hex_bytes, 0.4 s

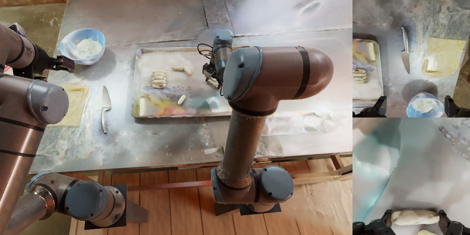R 184 911 687, 0 100 0, -76 0 66, 72. L -390 522 450, -6 89 45, -100 -3 -7, 87. Camera 927, -1 88 47, 100 1 0

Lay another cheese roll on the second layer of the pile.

8828C75837FB7FA7639EB800800800800800800005
